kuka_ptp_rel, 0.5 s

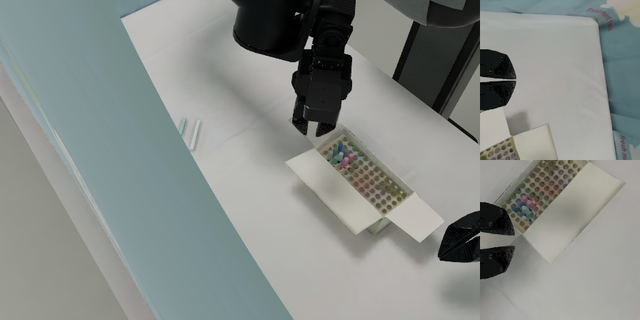R joints -74 -23 96 -112 -147 38 -79, 261 17 123, 4 3 -100, 64 -77 1, 14. L joints 35 7 21 -156 -30 69 -62, 284 311 149, 61 -22 -76, -34 -94 0, 0. Camera 703 335 894, -34 -39 -85, -75 66 0

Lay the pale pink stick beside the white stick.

R: PTP_REL {A1 -2.03, A2 11.63, A3 6.24, A4 6.64, A5 -0.92, A6 -7.05, A7 3.23}
R: GRIP(14.0)
